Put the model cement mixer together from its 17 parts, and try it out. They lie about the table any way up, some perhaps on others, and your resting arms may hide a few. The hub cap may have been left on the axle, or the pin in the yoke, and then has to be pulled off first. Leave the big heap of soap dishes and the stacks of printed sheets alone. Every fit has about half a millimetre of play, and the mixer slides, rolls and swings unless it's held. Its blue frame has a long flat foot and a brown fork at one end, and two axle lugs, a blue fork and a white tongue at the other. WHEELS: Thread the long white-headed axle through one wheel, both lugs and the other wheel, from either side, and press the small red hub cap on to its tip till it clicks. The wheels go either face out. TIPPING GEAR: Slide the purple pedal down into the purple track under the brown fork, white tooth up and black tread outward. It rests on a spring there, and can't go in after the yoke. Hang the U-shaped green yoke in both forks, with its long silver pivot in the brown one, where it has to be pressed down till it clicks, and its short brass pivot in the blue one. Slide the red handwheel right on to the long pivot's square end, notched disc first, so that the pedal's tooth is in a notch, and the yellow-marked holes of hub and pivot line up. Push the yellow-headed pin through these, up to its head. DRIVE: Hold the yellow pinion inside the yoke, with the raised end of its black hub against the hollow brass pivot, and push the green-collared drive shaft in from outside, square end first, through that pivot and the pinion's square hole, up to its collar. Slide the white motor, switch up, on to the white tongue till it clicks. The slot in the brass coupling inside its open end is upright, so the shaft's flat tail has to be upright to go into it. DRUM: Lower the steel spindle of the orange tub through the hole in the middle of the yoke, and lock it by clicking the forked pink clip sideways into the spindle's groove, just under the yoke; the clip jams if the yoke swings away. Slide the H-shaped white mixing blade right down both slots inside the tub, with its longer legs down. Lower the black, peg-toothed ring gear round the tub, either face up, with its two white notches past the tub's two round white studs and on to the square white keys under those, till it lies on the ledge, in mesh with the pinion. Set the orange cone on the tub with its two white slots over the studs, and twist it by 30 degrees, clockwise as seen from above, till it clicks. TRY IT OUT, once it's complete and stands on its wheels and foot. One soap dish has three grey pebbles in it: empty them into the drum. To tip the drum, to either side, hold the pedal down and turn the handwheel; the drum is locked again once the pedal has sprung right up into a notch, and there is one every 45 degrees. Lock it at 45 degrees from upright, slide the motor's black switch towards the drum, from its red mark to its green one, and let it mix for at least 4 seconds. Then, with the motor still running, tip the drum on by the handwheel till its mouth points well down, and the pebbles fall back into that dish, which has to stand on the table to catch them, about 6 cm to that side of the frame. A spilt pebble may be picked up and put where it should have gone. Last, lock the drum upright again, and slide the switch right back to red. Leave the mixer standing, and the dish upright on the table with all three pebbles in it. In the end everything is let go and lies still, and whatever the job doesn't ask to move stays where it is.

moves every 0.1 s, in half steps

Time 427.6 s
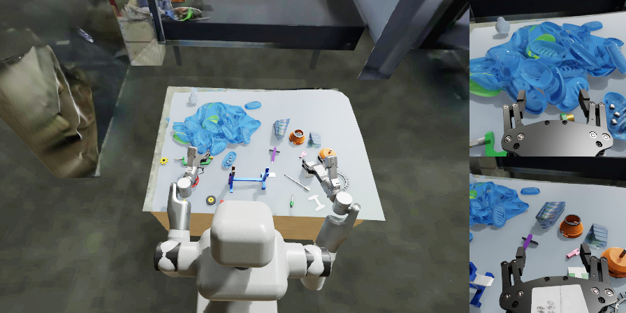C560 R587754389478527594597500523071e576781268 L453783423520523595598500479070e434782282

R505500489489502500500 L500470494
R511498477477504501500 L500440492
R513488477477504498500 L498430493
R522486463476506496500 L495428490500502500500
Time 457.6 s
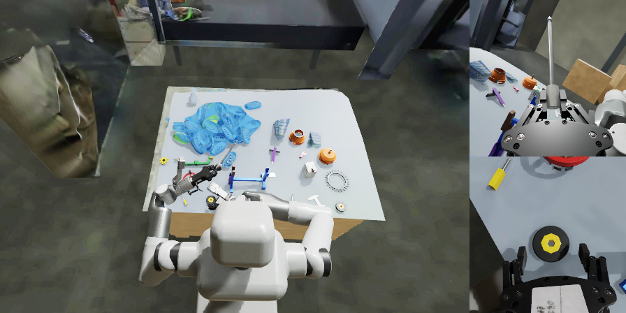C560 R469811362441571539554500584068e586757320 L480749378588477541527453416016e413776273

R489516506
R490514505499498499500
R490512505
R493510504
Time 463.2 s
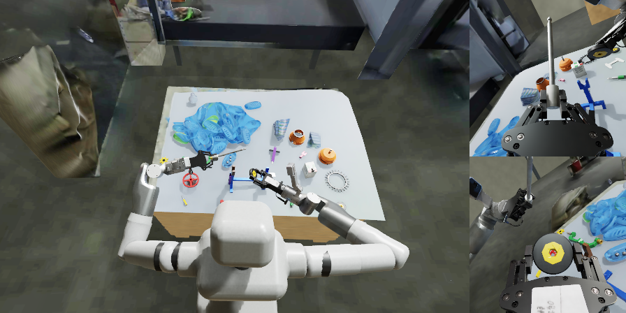C560 R519747368416493553544547577051e626724279 L477738384597498525523548415016e395761294

R539448523502506524490 L510492510523504513490
R535444524502506527490 L512494511524504515490e488478527
R525458521503504520490 L510494510520504511490e485476522
R513464521503504520490 L510500510519502512490
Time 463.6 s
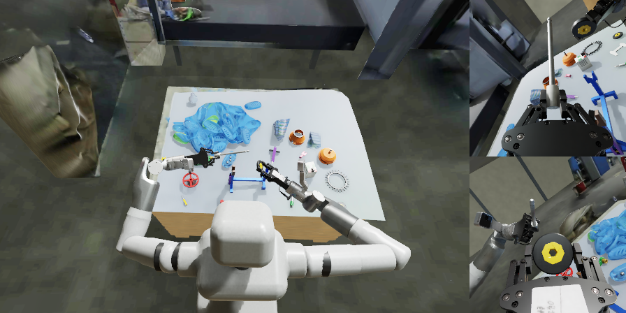C560 R526738373420479556539553576051e626724279 L479737386597503522516562423016e394758298

R509464522502504521490 L513500510519502512490
R503468520501502520490 L512496508517504511490
R503476514500502514490e494526503 L509498505512502508490
R498482511502502513490e493530504 L509500505510502507490e489482512
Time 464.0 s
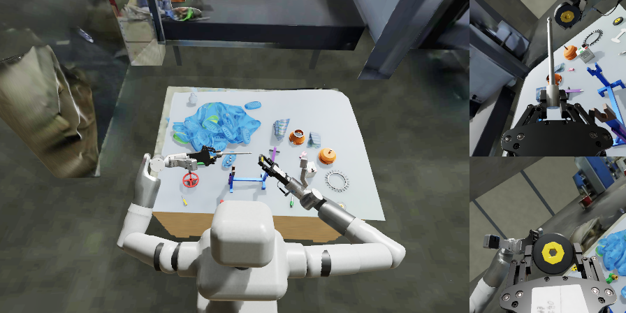C560 R526732376424469557534557575051e625728281 L481737387597507521510571430016e394757302

R495486511502502513490 L510500504510502507490e488482510
R492488512500502511490 L507502504509502508490
R493488510502502510490 L507502504509502505490
R493488510502502510490 L506502503507502504490
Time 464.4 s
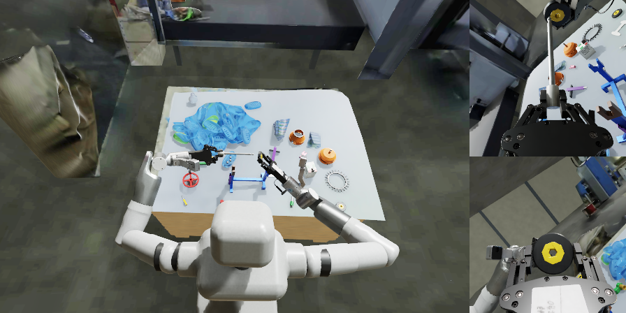C560 R525730378428463558530559575051e624733283 L483737388597510520506575434016e393754304

R495488509500502508490 L506502503507502504490
R495488509500502508490 L507502504507502504490e493488507
R496492507502502507490 L506502503504500504490e492486506
R497496503
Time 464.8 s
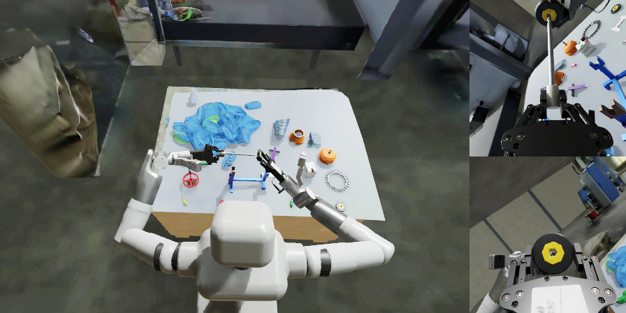C560 R524728380430459559528560575051e622736284 L484737389597512520503578437016e393753305

hold
hold
hold
R496496496499500499490
R493494493498502496490
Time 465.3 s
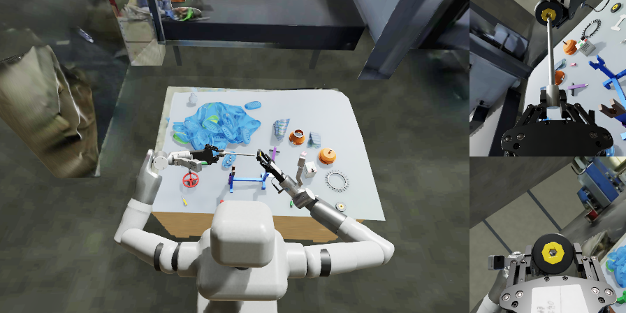C560 R524728380431460560529560574051e622736284 L484737389597512520503578437016e392753305

R493492490
R497494494
hold
hold
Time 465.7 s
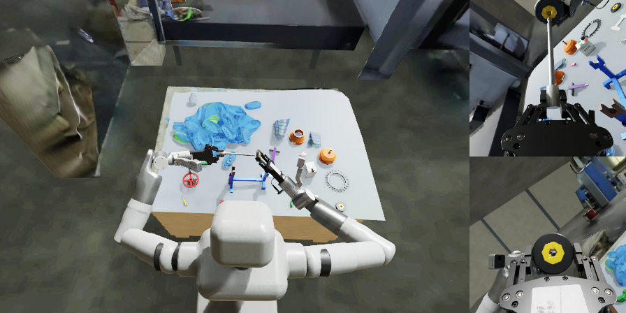C560 R523728379430460560530560574051e623735284 L484737389597512520503578437016e392753305

hold
R496500502500502500490
R493502502500504500490
R486502500
R484502502
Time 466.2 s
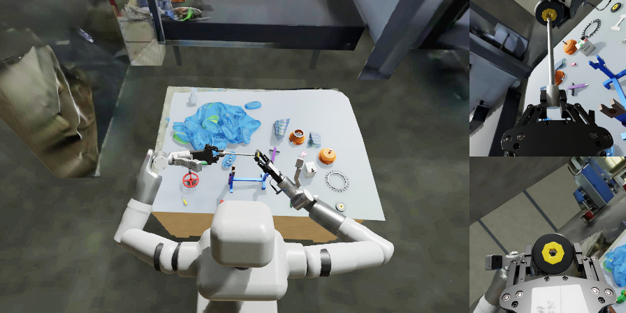C560 R522728379431461561531560574051e622737285 L484737389597512520503578437016e392753305

R484502502
R486502503
R486502503
R484500502
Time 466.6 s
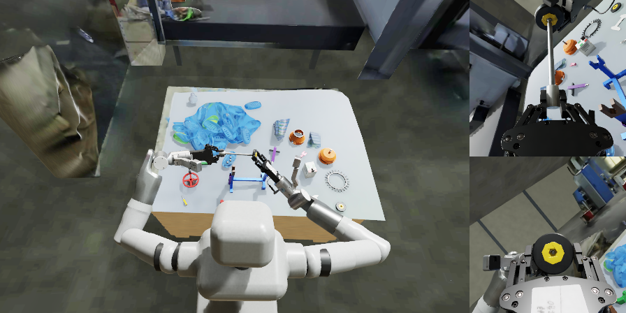C560 R519729380432461562532560573051e621739286 L484737389597512520503578437016e392753305

R484500502
R484500502
R489500500
R496498499
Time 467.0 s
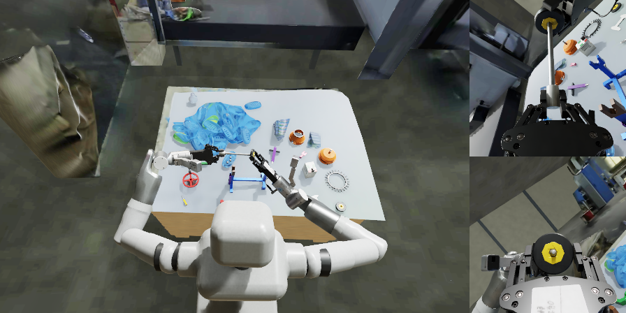C560 R517729380432461561531560573051e620741288 L484737389597512520503578437016e392753305

hold
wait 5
R477504503
R456508508
R447512513
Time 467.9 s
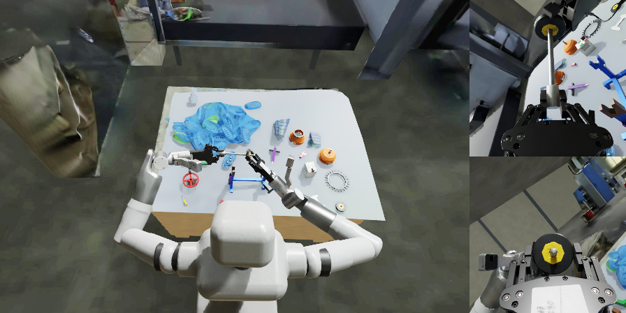C560 R512730381431461561531560574051e617744291 L484737389597512520503578437016e392753305

R448512514
R449512513
R449512513
R451512514
